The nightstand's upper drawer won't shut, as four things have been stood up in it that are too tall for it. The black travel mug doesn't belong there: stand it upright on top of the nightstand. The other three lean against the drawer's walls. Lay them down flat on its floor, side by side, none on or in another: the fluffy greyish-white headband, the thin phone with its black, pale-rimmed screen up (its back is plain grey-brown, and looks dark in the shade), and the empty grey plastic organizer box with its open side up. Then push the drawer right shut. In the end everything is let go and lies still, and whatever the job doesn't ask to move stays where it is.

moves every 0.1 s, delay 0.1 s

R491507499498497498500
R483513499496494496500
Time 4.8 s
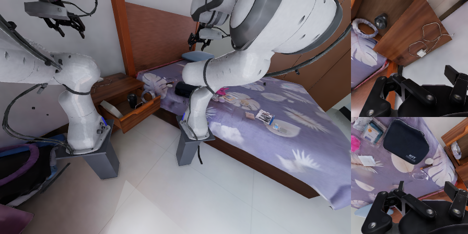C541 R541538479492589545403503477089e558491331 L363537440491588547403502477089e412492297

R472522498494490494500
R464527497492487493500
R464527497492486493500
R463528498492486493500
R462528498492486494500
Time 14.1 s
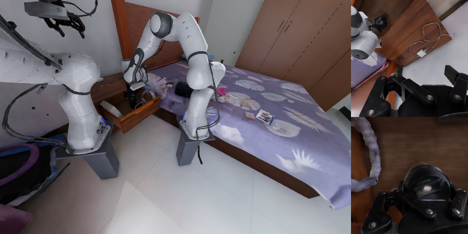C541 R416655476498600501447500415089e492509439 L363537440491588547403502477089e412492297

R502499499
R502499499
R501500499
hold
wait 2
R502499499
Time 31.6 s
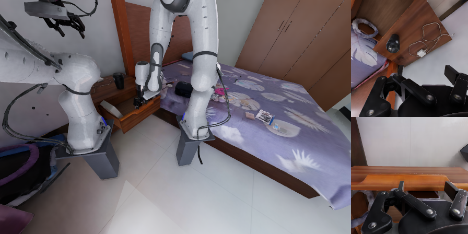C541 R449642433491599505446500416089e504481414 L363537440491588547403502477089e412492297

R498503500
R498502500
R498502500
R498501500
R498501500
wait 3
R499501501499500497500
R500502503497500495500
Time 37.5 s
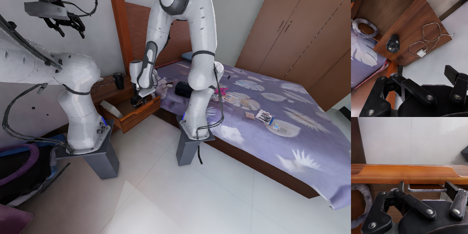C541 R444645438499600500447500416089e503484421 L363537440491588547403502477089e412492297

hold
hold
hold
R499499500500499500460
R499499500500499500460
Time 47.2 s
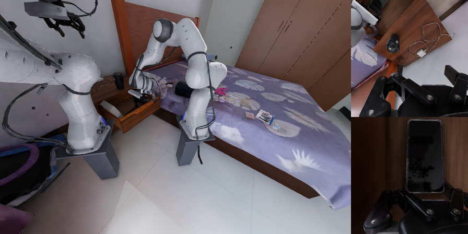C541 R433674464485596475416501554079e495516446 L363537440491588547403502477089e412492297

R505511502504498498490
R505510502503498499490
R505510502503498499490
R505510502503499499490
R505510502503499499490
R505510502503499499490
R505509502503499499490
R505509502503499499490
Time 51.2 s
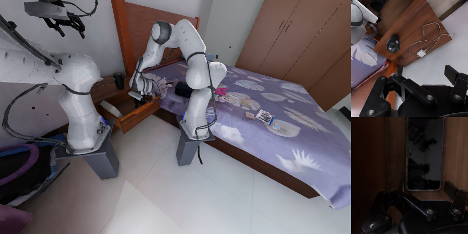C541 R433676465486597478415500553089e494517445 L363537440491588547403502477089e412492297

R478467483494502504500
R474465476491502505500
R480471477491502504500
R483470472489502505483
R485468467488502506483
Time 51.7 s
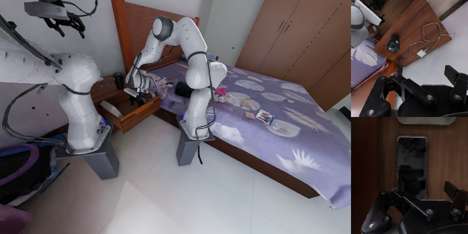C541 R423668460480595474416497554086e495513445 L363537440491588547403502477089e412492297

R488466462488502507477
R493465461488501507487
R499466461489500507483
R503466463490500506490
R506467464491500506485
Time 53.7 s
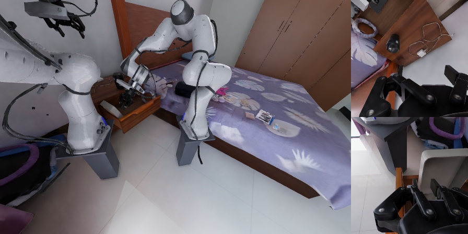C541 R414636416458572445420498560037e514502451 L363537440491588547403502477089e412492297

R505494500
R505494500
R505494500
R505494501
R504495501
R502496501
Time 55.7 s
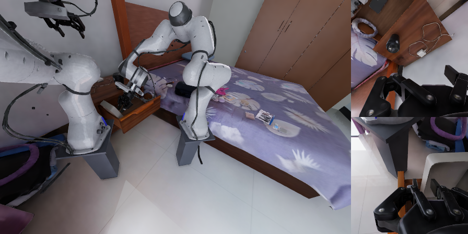C541 R413639411457572446420497560037e511505451 L363537440491588547403502477089e412492297

R486518494
R486518494
R487517495
R489515497
R490513498
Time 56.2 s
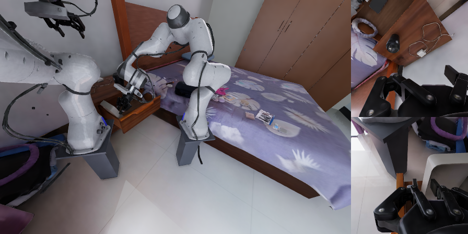C541 R411642409457572446420497560037e509508452 L363537440491588547403502477089e412492297

R491512499
R492511500
R492511500
R493511499
R493511499
R493510499
R493510499
R493510499
R493510499
R493510499
R493510499
R494507499
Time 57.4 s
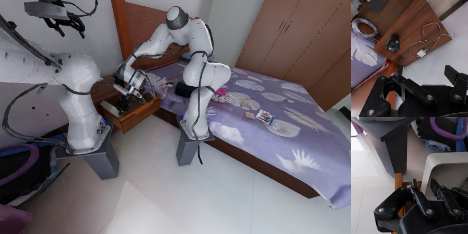C541 R410643409457572446420497560037e508509452 L363537440491588547403502477089e412492297

R496504499
R498502500
hold
hold
hold
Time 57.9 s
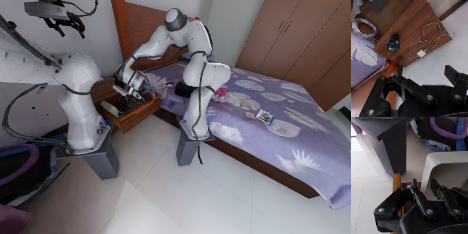C541 R409645409457572446420497560037e506511452 L363537440491588547403502477089e412492297

R500500501500500500464
R500500501500500500464
R500500500500500500467
R500500500500500500478
R500500500500500500488
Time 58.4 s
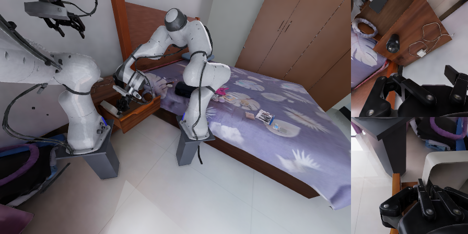C541 R409645409457572446420497560004e506511452 L363537440491588547403502477089e412492297

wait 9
R502496501501500500497
R504492503503500499497
R505489505504500498497
R507486507506500497497
R510483509508500495497
R513481510509500494497
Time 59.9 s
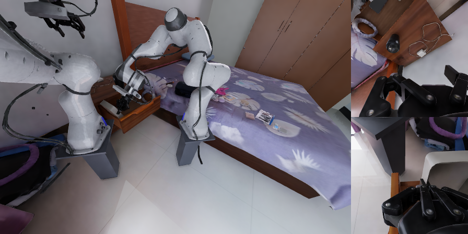C541 R409644410457574448420495560004e506509450 L363537440491588547403502477089e412492297

R514481511510500493497
R515481512511500492497
R515484513512501492497
R515485512512501492497
R515487512511501492497
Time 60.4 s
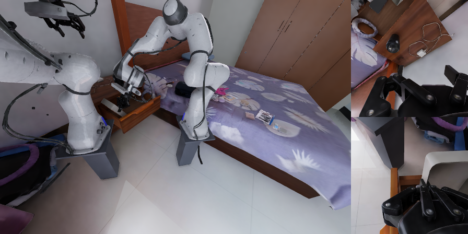C541 R410641414461581457420494560004e503501442 L363537440491588547403502477089e412492297

R515489512511500492497
R514491512511500492497
R514492512511500492497
R513493511510500492497
R513493511510500493497
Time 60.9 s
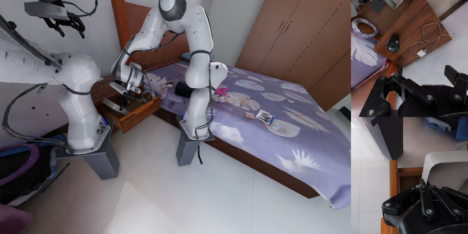C541 R412641418468588467420493559004e499495432 L363537440491588547403502477089e412492297

R512493508508500494497
R512493508507500494497
R512495508508500494497
R512494507506500495497
R511493504504500496497
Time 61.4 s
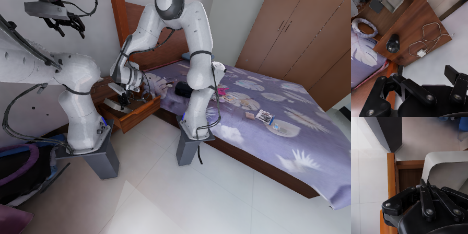C541 R413642421473593474419492558004e496492425 L363537440491588547403502477089e412492297

R510492502503500497497
R510492502
R510492501
R510492500
R510492500
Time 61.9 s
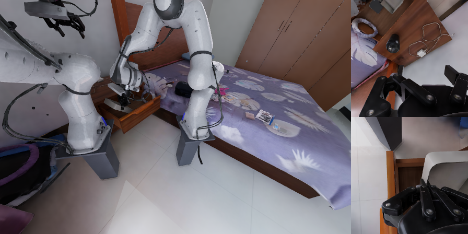C541 R413642421473593476419492558004e495491423 L363537440491588547403502477089e412492297

R509493500
R507494500
R504497499
R502499499
hold
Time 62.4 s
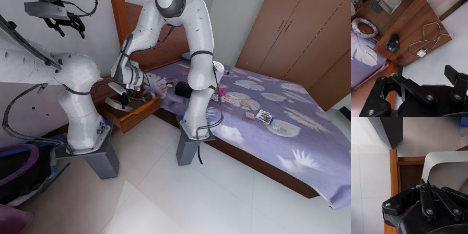C541 R416640422474594477419492558004e496490421 L363537440491588547403502477089e412492297

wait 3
R500503502501500498497
R500506505504500497497
R501508508506500495497
R499508508508500495497
R498508509508500495497
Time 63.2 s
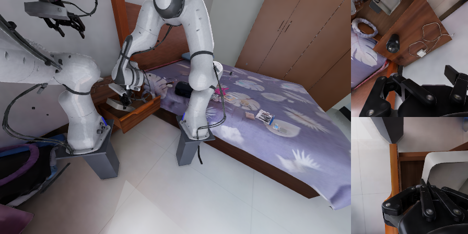C541 R417642424479596483419493558004e494490418 L363537440491588547403502477089e412492297

R498509509508500495497
R498509510507500496497
R499510510507500496497
R499511510507500495497
R499513510507500495497
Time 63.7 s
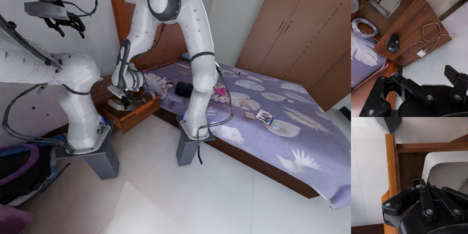C541 R418644427485599493419491558004e490490409 L363537440491588547403502477089e412492297

R498514509507500495497
R497516508507499495497
R497518509507499495497
R497520510507499495497
R497520510507499495497
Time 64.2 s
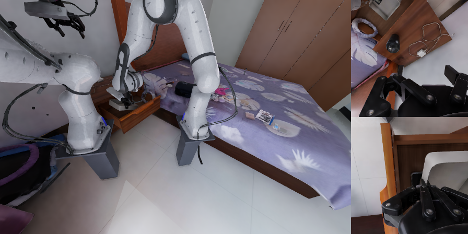C541 R419646430490599502418490557004e487491401 L363537440491588547403502477089e412492297

R498521511507499494497
R497520511507499494497
R496520511507499495497
R494520510507499495497
R494520510507499495497
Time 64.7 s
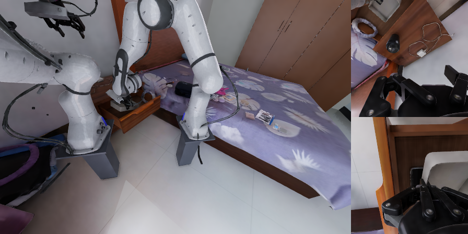C541 R420649432496599511418490557004e483495394 L363537440491588547403502477089e412492297

R492520510507499495497
R491520510507498495497
R490520510507498495497
R489520510507498495497
R488520510507498495497
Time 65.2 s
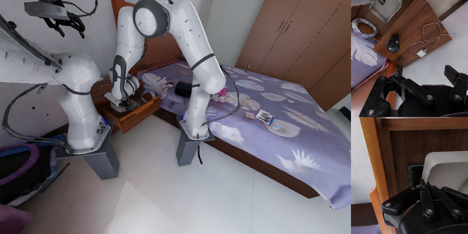C541 R418652434500598518418490556004e480499388 L363537440491588547403502477089e412492297

R487521511506498495497
R486521511506498495497
R485522511506498495497
R484522511507498495497
R483522510507498495497
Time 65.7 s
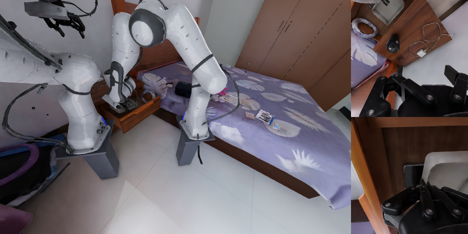C541 R414654437505597524418490556004e477505383 L363537440491588547403502477089e412492297

R483522509507498495497
R482523509506498495497
R482523509506498495497
R481523510506498495497
R482522510506498495497
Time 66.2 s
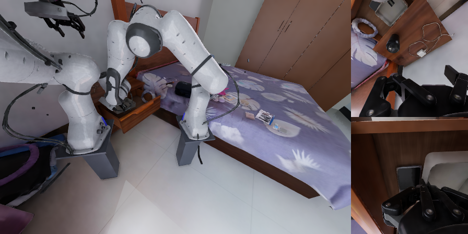C541 R409657438509595531417490555004e473512379 L363537440491588547403502477089e412492297

R482522509506498495497
R483522508505498495497
R485522507504498496497
R486521507504497496497
R487521507504497496497
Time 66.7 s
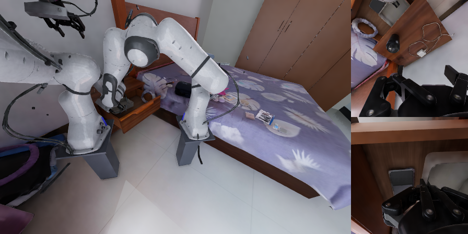C541 R403659440511593535417489555004e471519378 L363537440491588547403502477089e412492297

R487521506504498496497
R487522505504498496497
R489526505503498496497
R492528504503497496497
R495530504502497497497
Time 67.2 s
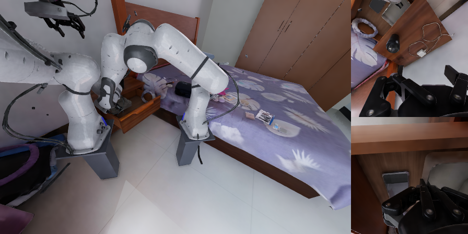C541 R399662441513591538417489555004e469524377 L363537440491588547403502477089e412492297

R497527504501497497497
R499526504501498497497
R500525504500498497497
R501525503500498498497
R501526503
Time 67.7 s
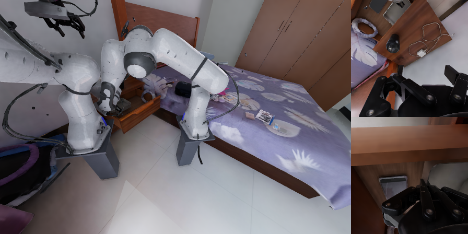C541 R398665441514591540417489554004e468528377 L363537440491588547403502477089e412492297

R501525503
R501523502
R500521502
R500519502
R500518502
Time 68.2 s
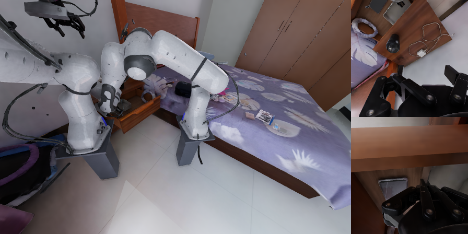C541 R398667441514590541417489554004e468530377 L363537440491588547403502477089e412492297

R501518502
R502518502
R502517502
R500515501
R500513500
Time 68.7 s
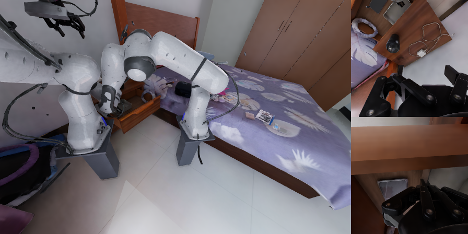C541 R398669442514590541416489554004e467531377 L363537440491588547403502477089e412492297

R499512500
R500512500
R500512500
R501512500
R501512500
R501512500
R501512500
R501512500
R501511500
R500509500
R499505500
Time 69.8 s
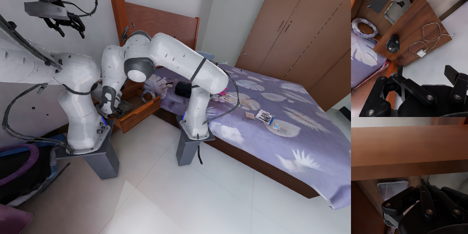C541 R399671442515590540416490554004e467533378 L363537440491588547403502477089e412492297

R498502500
R498500499
R498500499
hold
hold
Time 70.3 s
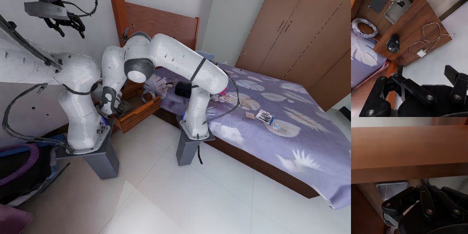C541 R398671442515590540416490553004e467533378 L363537440491588547403502477089e412492297

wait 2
R500501499499499500522
R500500499500500500522
R500500499500500500519
R501500499500500500509
hold
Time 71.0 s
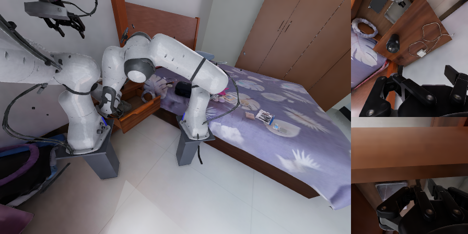C541 R398671442514591540416490553025e467533378 L363537440491588547403502477089e412492297

R502501499
R502501500
R502501500
R502501499
R502501499
R502501499
R502501499
R502501499
R503496499
R503491498
R505487499
R507483499
R509481501
R512479501
R515479502
R516480502
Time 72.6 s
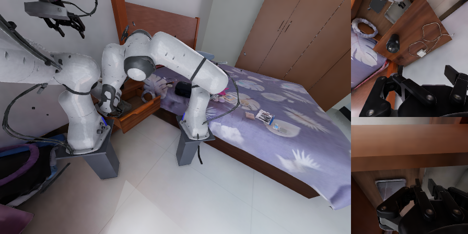C541 R398668443514591540416490553025e467531378 L363537440491588547403502477089e412492297

R517480502
R518480503
R519479503
R519478504
R522476506
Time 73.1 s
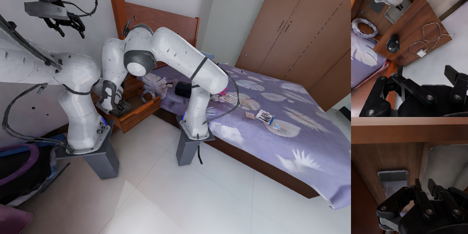C541 R402664445515591539416491553025e468526379 L363537440491588547403502477089e412492297

R525474508
R530471511
R534469513
R540465518500498499500
R546462521500497498500
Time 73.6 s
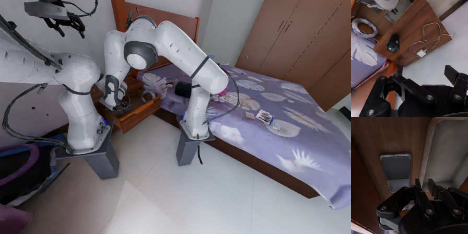C541 R409657452515590540416491553025e471518379 L363537440491588547403502477089e412492297

R548462522500495495500
R548463520500493493500
R545466518499492492500
R544469518499489489507
R544472519499487486507
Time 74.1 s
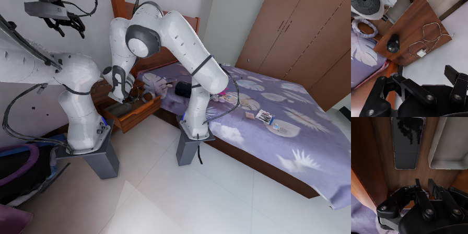C541 R423647463520588543411498545027e475509382 L363537440491588547403502477089e412492297

R533478511499490489505
R531481510499489486505
R530483510498488484505
R532483513498486480511
R532483516498485479506
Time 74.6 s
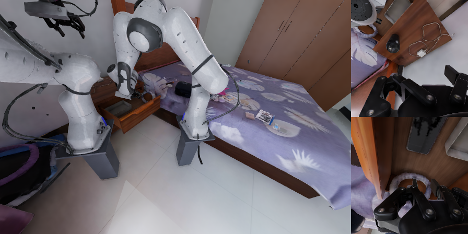C541 R433642469528584546406515530038e476505383 L363537440491588547403502477089e412492297

R531484518497485478511
R529485520497485478506
R527487522496486478511
R524488525496486478507
R521490527496486478512
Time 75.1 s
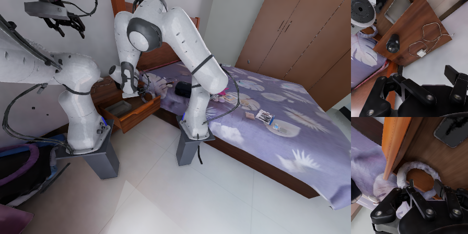C541 R444639476540577550409541509056e476505385 L363537440491588547403502477089e412492297

R518493529496487477507
R516497529496487477507
R513499527496488478500
R509500522497491482500
R507499518498493484500
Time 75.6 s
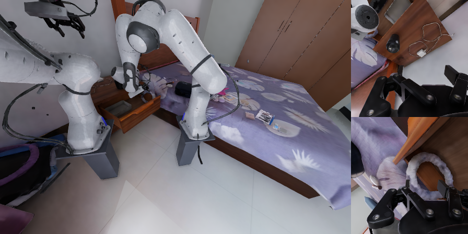C541 R450638486550568553423563492066e474508390 L363537440491588547403502477089e412492297

R506498516498494486500
R505497514498494488500
R505497513498495489500
R504497511499496491500
R504497510499497491500
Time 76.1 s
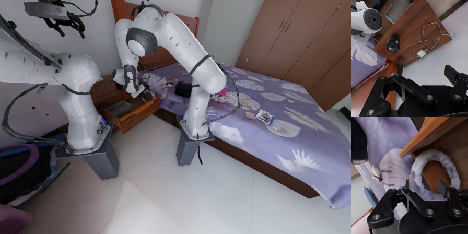C541 R452638490555563555433573483066e472512392 L363537440491588547403502477089e412492297

R504496510499497491500
R504496510499497490500
R503497508499498493500
R502497505500499495500
R501497503501500497500
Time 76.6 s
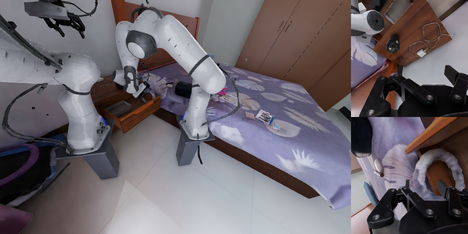C541 R453638493557560556440577479066e472514393 L363537440491588547403502477089e412492297

R501496502
R500496501
R501496501
R501496501
R501496502
R501496502
R501496502
R501496502
R501496502
R500497501
hold
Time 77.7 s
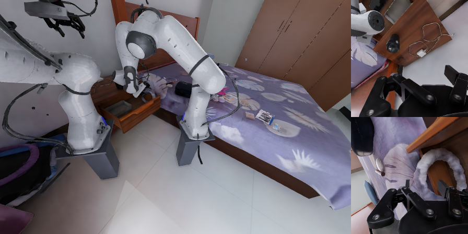C541 R454637493558559556441578480066e472514394 L363537440491588547403502477089e412492297

hold
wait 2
R504505505
R508509509
R512513514
R512516515
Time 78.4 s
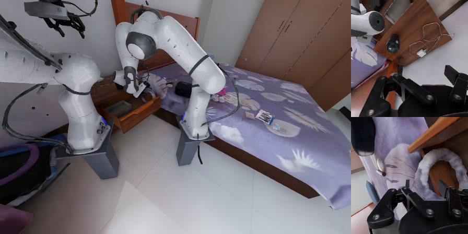C541 R456638495560557556443579480066e471515395 L363537440491588547403502477089e412492297

R507514512
R505514511
R503512509500499503500
R502511509500498503500
R502510508500498503500
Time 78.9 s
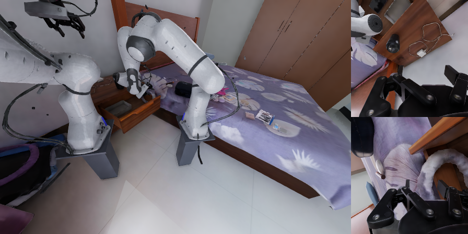C541 R460642499561557555443580481066e470518397 L363537440491588547403502477089e412492297

R501510508500499503500
R502510507500499503500
R502510507500499503500
R501510507500499503500
R499508505500498503500
